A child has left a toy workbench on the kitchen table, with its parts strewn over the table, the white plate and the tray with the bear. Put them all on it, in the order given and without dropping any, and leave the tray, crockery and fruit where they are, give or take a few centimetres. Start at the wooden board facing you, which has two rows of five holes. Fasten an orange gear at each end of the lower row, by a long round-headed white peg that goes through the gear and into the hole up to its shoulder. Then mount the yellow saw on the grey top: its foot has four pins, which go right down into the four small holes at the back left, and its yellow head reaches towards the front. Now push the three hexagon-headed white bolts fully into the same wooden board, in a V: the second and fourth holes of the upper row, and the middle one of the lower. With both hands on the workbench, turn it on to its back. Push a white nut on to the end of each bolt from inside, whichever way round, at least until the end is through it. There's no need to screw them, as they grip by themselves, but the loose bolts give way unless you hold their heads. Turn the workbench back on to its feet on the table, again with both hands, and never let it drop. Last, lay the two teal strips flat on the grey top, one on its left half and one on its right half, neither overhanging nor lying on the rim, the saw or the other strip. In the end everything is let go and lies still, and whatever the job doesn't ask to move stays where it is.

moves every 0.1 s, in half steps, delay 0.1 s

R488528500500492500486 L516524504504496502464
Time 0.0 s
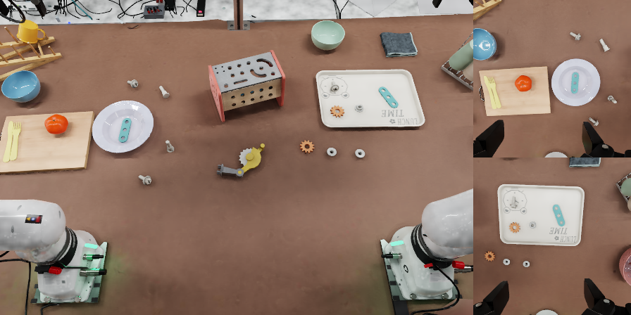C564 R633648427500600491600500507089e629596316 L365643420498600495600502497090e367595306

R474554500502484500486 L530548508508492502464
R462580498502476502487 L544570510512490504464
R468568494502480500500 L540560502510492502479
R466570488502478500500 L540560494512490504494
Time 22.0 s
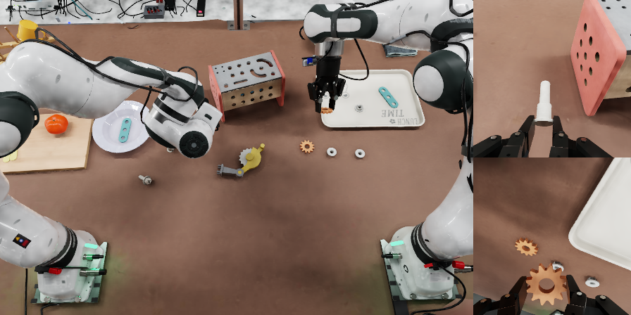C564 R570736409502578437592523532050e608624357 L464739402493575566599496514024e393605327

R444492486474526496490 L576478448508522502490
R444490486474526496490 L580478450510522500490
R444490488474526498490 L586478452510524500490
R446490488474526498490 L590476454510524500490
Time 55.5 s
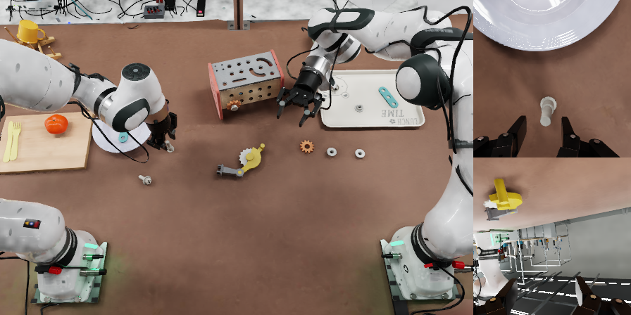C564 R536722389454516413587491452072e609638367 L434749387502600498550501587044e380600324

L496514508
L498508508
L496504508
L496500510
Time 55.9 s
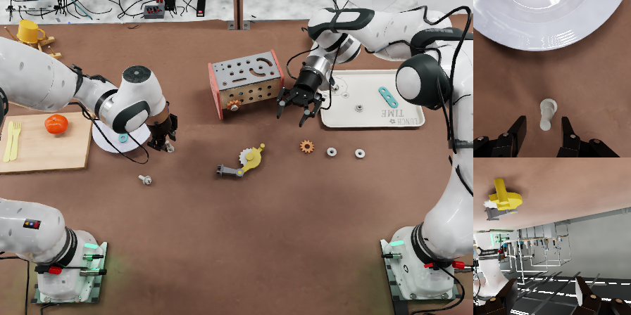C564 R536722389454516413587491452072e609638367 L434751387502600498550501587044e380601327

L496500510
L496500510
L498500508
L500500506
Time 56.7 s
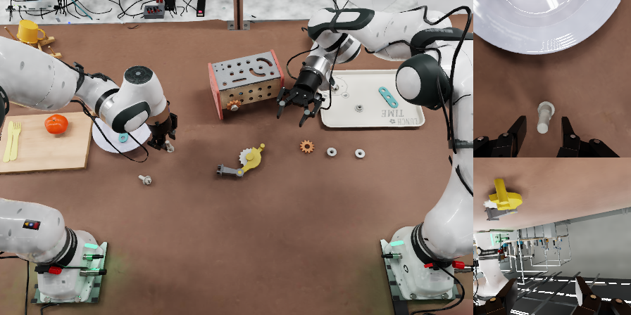C564 R536722389454516413587491452072e609638367 L434751388501600500549500587044e380601327

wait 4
L500498500498500500460
L500498500498500500460
L498498500498500502460
L498500498498500502471
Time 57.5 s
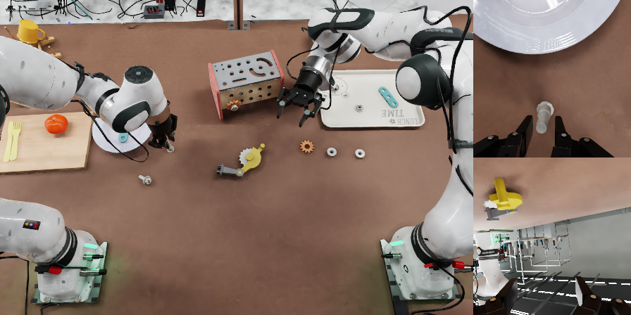C564 R536722389454516413587491452072e609638367 L434751388501600500549500587029e380601327

L498500498498500500485
L500500498500500500487
L500500498500500500487
L500500498500500500487
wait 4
R492498488510498498480 L500470498
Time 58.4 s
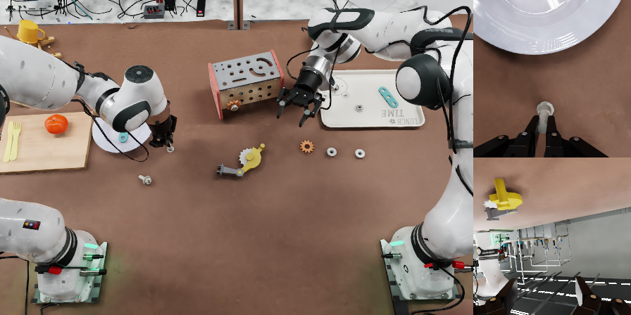C564 R536722389454516413587491452072e609638367 L434751388500600499549500587012e380601327

R484494476522496498480 L502440498498502498490
R480492468532496496480 L504418498
R476488454544494494500 L512410494490510490490
R478486442552494492500 L518416490482518484490
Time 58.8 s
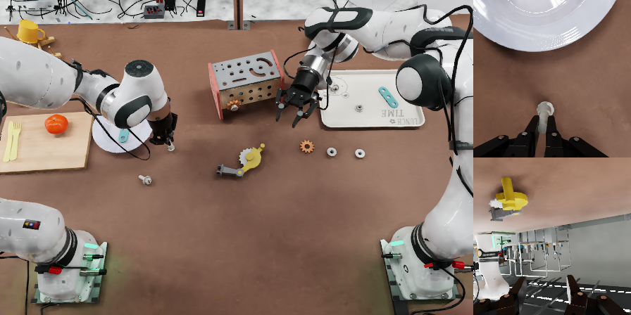C564 R533722388454520414587494452052e608636365 L435748388501600497549502587012e380600325

R484486434558492490500 L524432486474524478490
R488488430562492488500 L532446486470526474490
R492490432562490488500 L540456486466528470490
R494492436562490488500 L546460488464528468490
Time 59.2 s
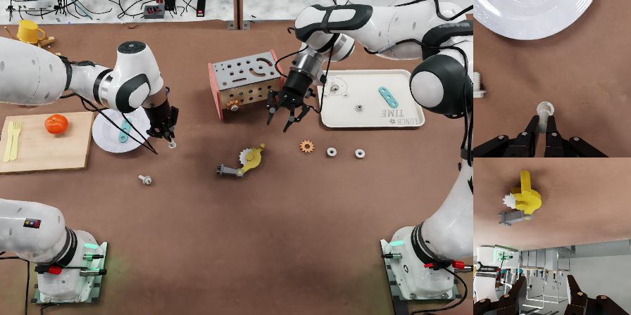C564 R525719382455541420588504453052e605622354 L438738386508599485558508581012e379598320

R494496440562490490500 L552464488464528466490
R492498444562490490500 L558468492462528466490
R490500448562490490500 L560470492462528466490
R490500452562490490500 L562470492460528464490
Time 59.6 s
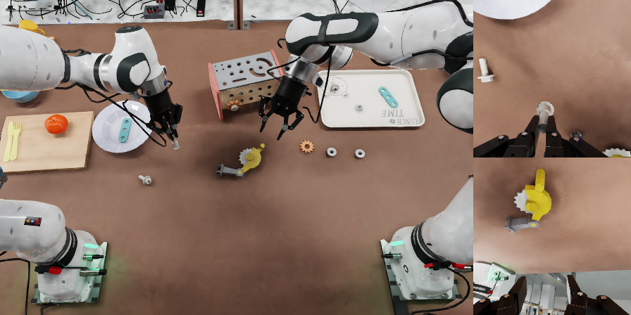C564 R519718374460566437590514458052e605608335 L443731383517592464571514569012e378600325

R488498456562490490500 L564468494460528462490
R488496460562492488500 L564466494460526462490
R486496464562492488500 L564464494460526462490
R484494468562494488500 L566462494460526462490
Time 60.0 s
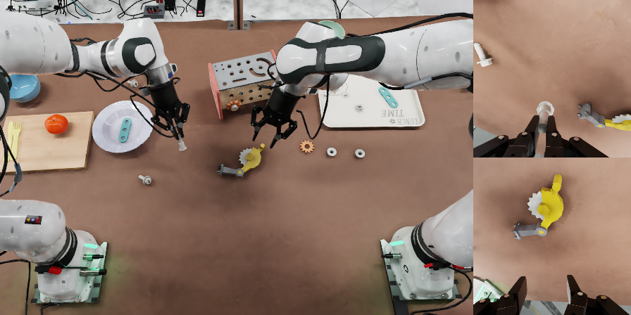C564 R514718369463581454591522466052e607602323 L448728381521582447581516556012e378604335

R482494472560494490500 L566460494460526462490
R480494474560494490500 L566458496460526462490
R476494478560494490500 L566458496460526460490
R474492480560494492500 L566458496458524460490
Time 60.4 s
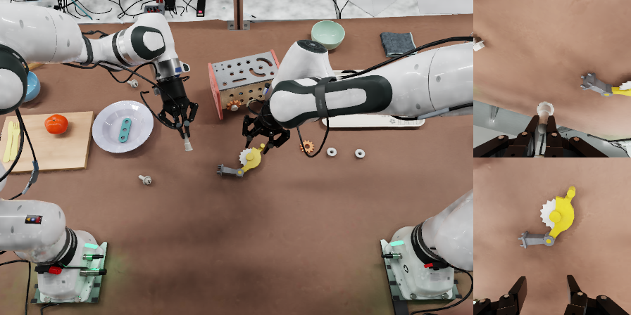C564 R508718364469593481594527477052e610598312 L455723378522565427591513539012e378614348

R468492482560494494500 L554468500470516468490
R466490484558492494500 L542478504480508478490
R464490486558492496500 L532484506490502484490
R460490486556492496500 L524482502496500488490
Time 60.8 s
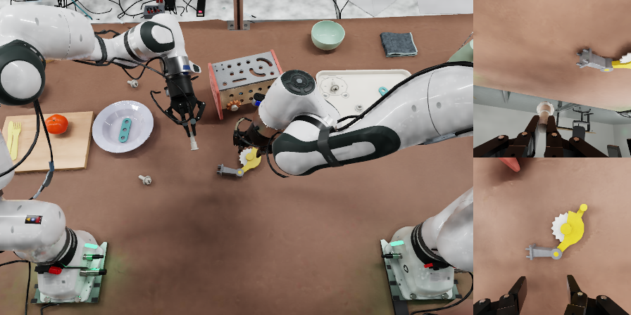C564 R504719362473596505595527486052e610597308 L459721378521552417595508530012e378623358

R456492488556492498500 L520480500498500490490
R450496488554492498500 L518480498498500490490
R440500488554490500500 L514484498498500492490
R432502492554490498500 L508490498
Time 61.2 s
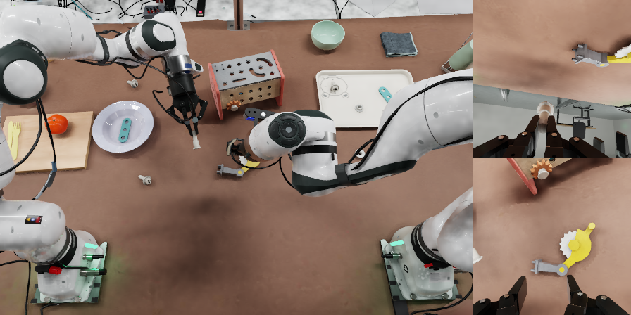C564 R500718361477592533597526497052e609597307 L461719378522550416596506529012e379624359

R426502496554492496500 L502496500
R422500500554492496500
R418500502554492498500
R418502504554490498500
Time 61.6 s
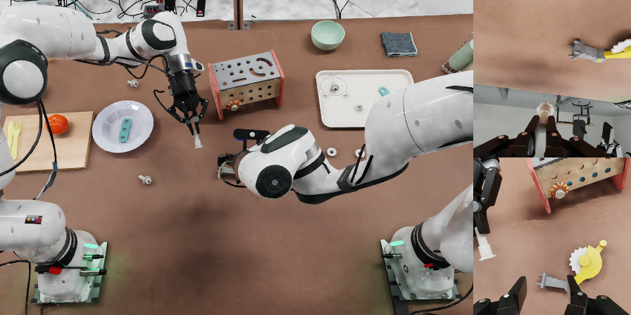C564 R493720359478578558597521508052e602600309 L463718378524549416596504529012e379624359

R418504506554490498500
R416506506554490498500
R416508506556490500500
R414508504556490500500
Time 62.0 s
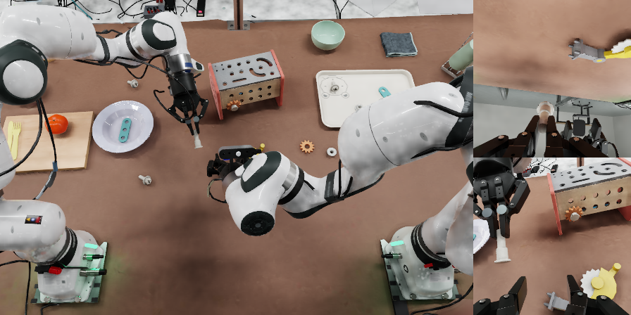C564 R486721361479560577598514516052e592605312 L463718378524549416596504529012e379624359

R416510506552490500500
R420510506546490500500
R428508508538492502500
R442504506526492504500
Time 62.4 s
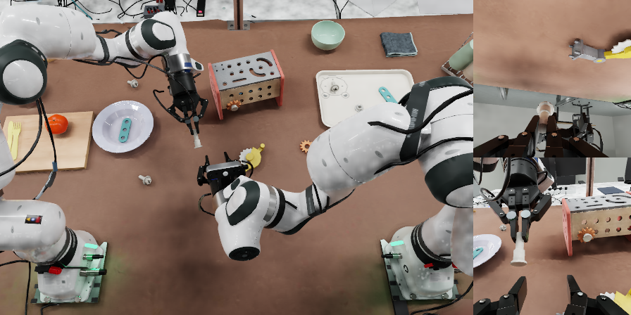C564 R478723362478539589597506522052e580613312 L462718378524549416596504529012e379624359

R448500504522492504500
R454494502520492504500
R456492502520492504500
R454494498522492504500
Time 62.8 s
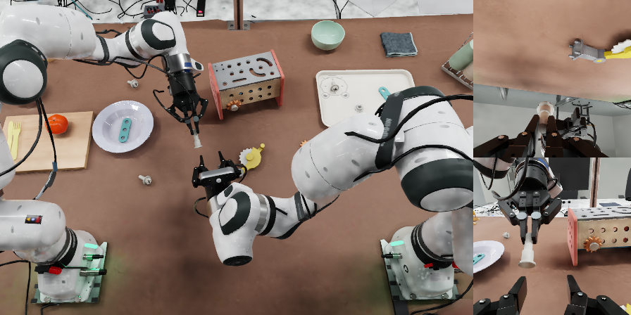C564 R474724364477530593597502523052e573619313 L462718378524549416596504529012e379624359

R454498498522492504500
R454500498520492504500
R460500496514492504500
R466498494510494506500
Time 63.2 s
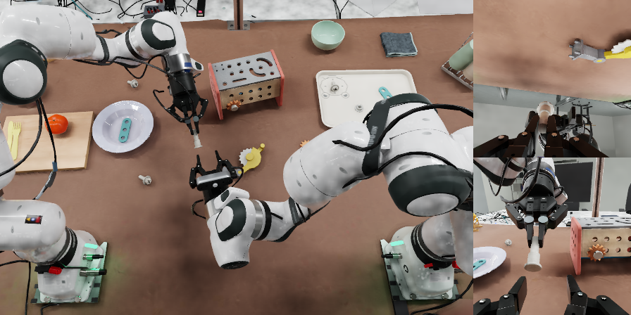C564 R472725364476522595597499524052e570622312 L462718378524549416596504529012e379624359

R470494494506494506500
R472490494506494506500
R474490494504492506500
R474490492504492506500
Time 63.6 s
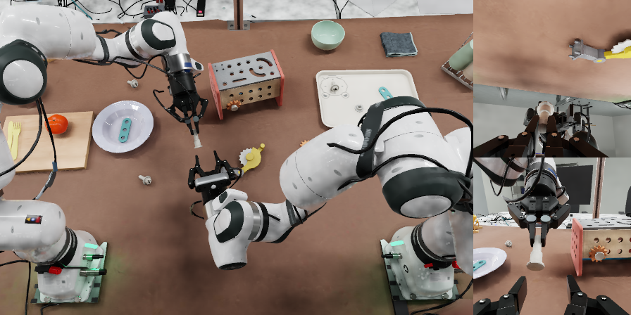C564 R471725364476520595597498525052e568624312 L462718378524549416596504529012e379624359

R480494492504494504500
R486498494
R492500496
R498502500
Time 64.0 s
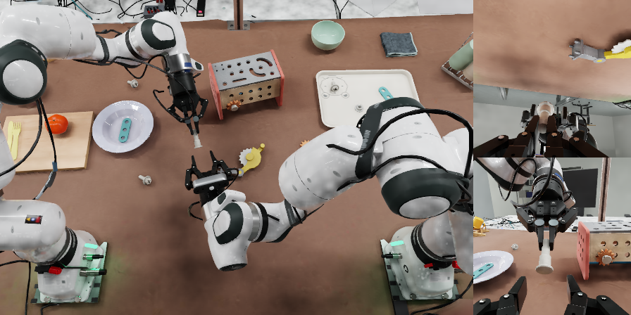C564 R468724364473518595596500527052e568624312 L462718378524549416596504529012e379624359

hold
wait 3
R498500512498502502500
R494502522
R490504530
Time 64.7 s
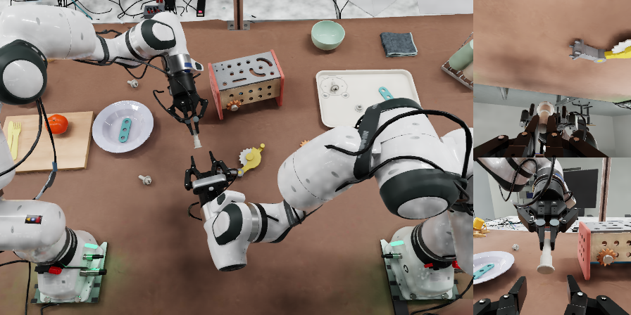C564 R468724364473517595596500527052e567625312 L462718378524549416596504529012e379624359

R488508532498504500500
R488512530
R490514520
R490512518
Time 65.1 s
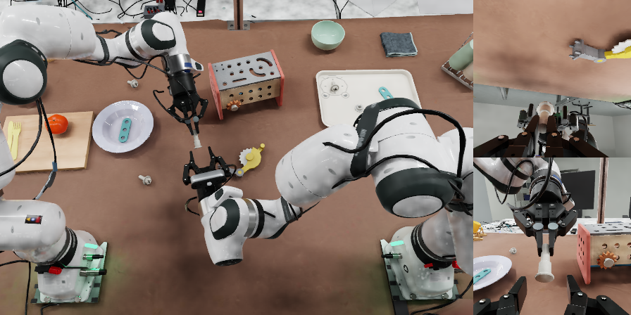C564 R467724367475516595597501525052e567626313 L462718378524549416596504529012e379624359

R490512518496500498500
R490510520
R490510522494500498500
R490510516
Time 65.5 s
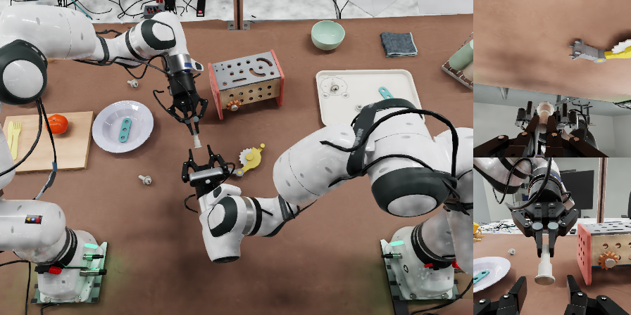C564 R466724370476516596597502524052e566627313 L462718378524549416596504529012e379624359

R492510510494500498500
R494510506
R494510504496498496500
R496510504496498496500
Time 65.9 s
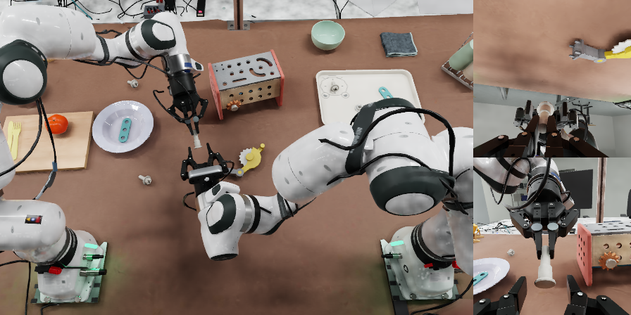C564 R465724371476516596597503524052e566628314 L462718378524549416596504529012e379624359

R496508504496498496500
R496506504
R496504504
hold
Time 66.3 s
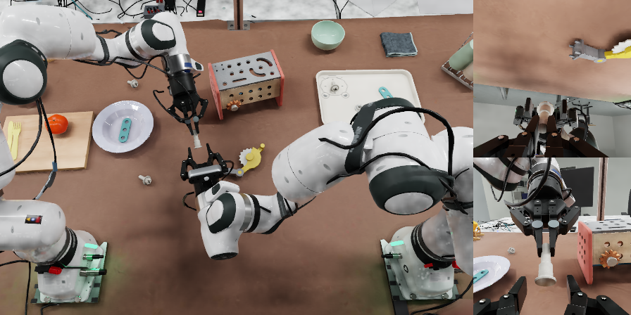C564 R465725371476518595597502524052e566628314 L462718378524549416596504529012e379624359

hold
hold
hold
hold
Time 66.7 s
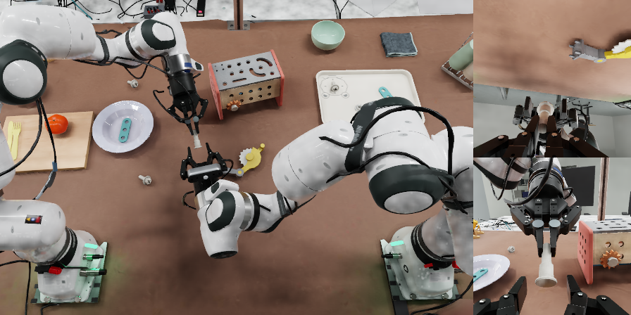C564 R465726372476518595597501524052e566628315 L462718378524549416596504529012e379624359

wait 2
R502500496
R502498494
R502498496
R504498496
R504498498500500500460
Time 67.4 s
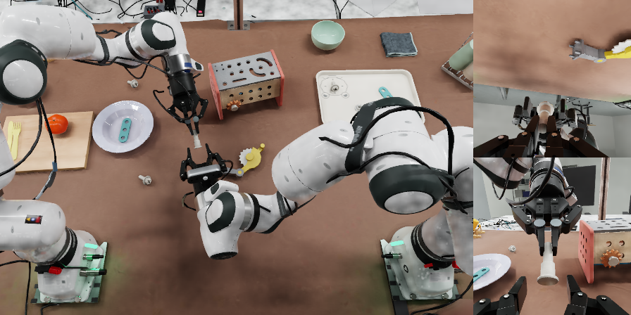C564 R464726371475519595597501525052e566628315 L462718378524549416596504529012e379624359

R504498500500500500460
R506498500500500500460
R506498500500500500465
R504496500500502500475
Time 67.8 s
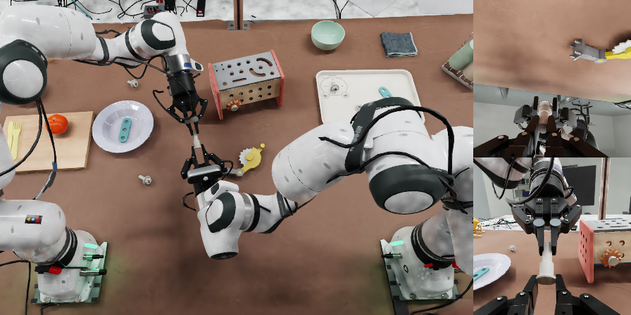C564 R464726371475519595597501525025e566628315 L462718378524549416596504529012e378624359

R504496500500502500475
R504496500500502500475
R504496500
R504496500
R504496500
R504496500
R504496500 L502500498500500500532
R504496500 L502500498500500500532
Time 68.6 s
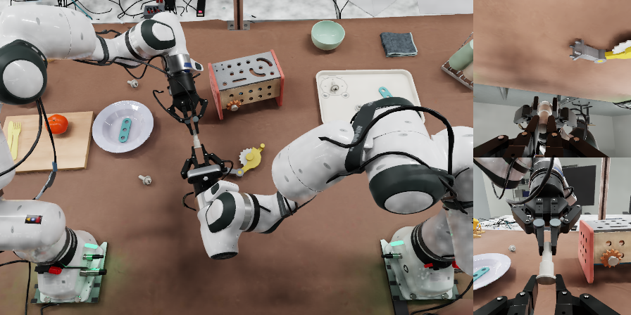C564 R464726371475519595597501525025e566628315 L462718378524549416596504529012e379624359

R504496500 L502500498500500500532
R504498500 L500498498500500500523
L498498500500500500511
R504502500 L496498500
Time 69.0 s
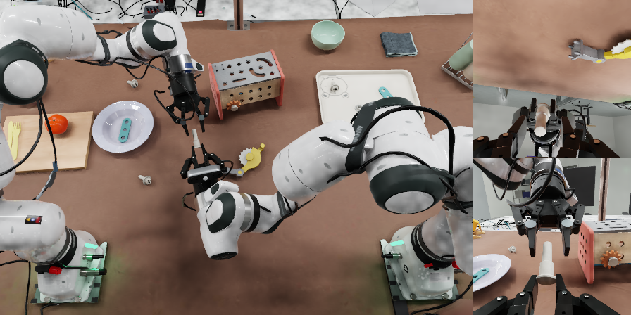C564 R464725371476518595597502525025e566628315 L463719378524549416596504529044e379624359

L496498500
L496498500
L496498500
L496498500
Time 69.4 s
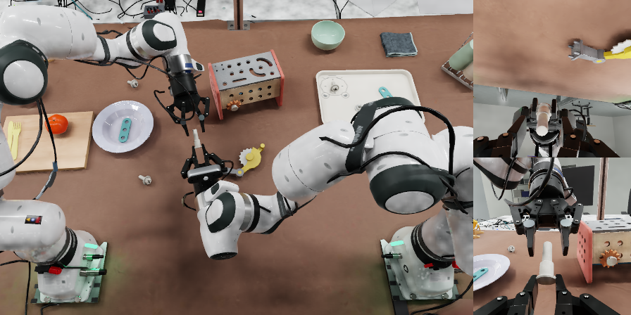C564 R465725371476519595597501524025e566628315 L463719378524549416596504529044e379624359

L496498500
L496498500
L490484522
L486470546
L498458558506506498531
L512452568512512494531
L542464550524522492531
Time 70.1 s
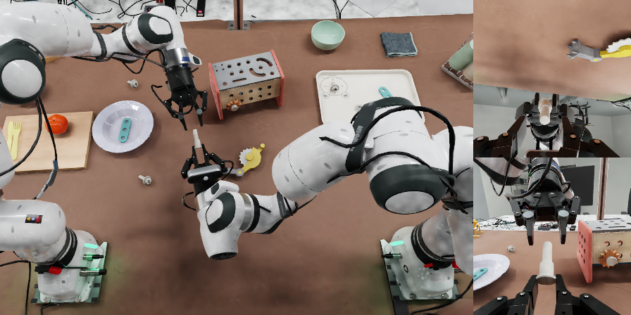C564 R465725371476519595597501524025e566628315 L461716381525549417595502530044e378624359

L564478532532532490519
L582494514538538488507
L590502508542540488500
L592510510544540486500
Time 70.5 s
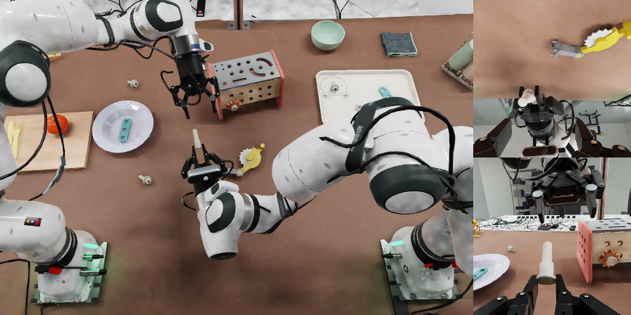C564 R465725371476519595597501524025e566628315 L469709386521558421598493521076e382624358

L586514514546538486500
L584516516546538484500
L582518518546536484500
L582520518544536486500
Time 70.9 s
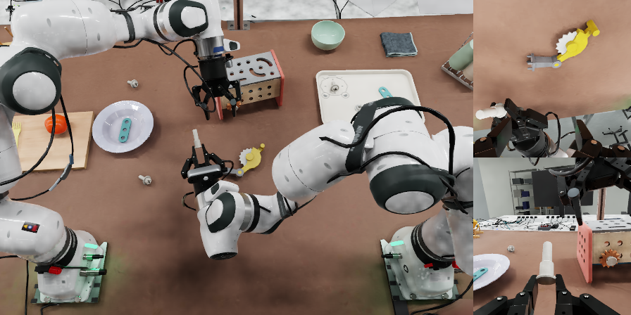C564 R465725371476519595597501524025e566628315 L485709385513573433598481498076e391623355

L582522518544536486500
L584526518544538486500
L586530518546538486500
L588534518546536486500
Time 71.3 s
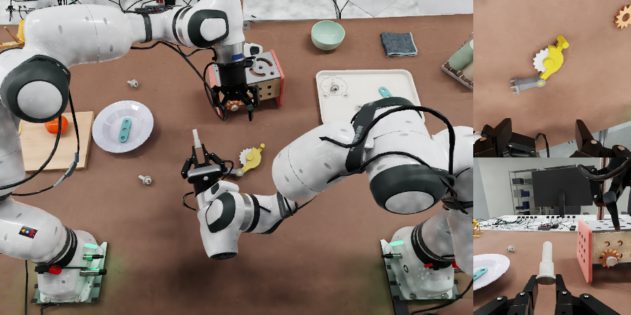C564 R465725371476519595597501524025e566628315 L496711384511584446595475480076e396623352

L590538518544536486500
L590544516544536486500
L590552516544536486500
L590562516542536486500
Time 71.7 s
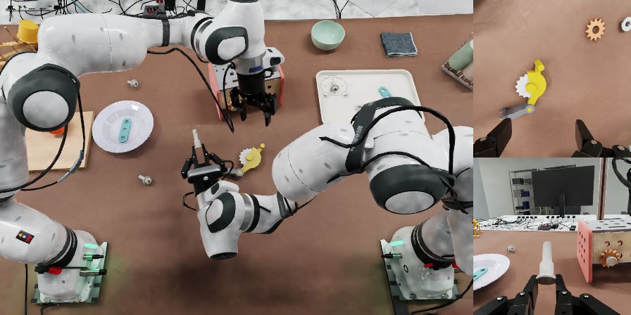C564 R465725371476519595597501524025e566628315 L509714384511593464588474459076e402623348

L588570514542536486500
L564560516532526490500
L562562516532526490500
L564562518534526490500
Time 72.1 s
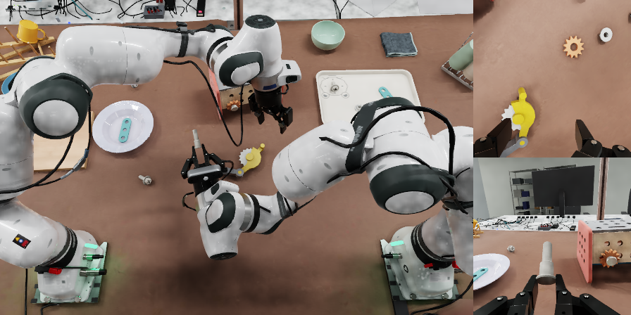C564 R465726371476519595597501524025e566628315 L524721384515597482577477440076e408625346

L554554518530522494500
L562560512530524492500
L570566512534526492500
L562560512530524492500
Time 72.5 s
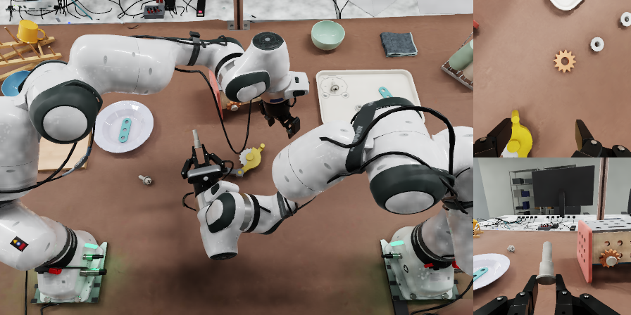C564 R465726371476519595597501524025e566628315 L532726385520598493568481430076e412628345

L566568510530524492500
L564568510530524492500
L562566512530524492500
L548552512522518496500
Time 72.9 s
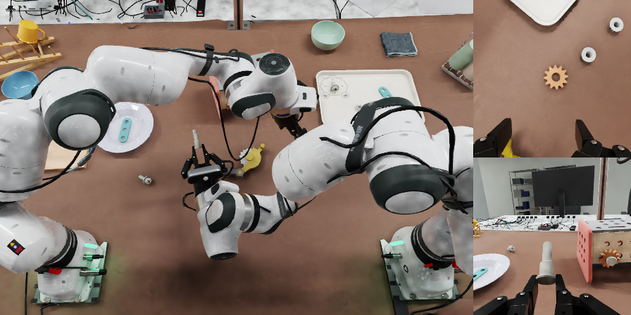C564 R465726371476519595597501524025e566628315 L540733384525597504560488421076e416631344

Re502500510 L542546512520516496500
Re502502510 L540540516520514496500
L542538518520512496500
R498502502 L540540514518512498500
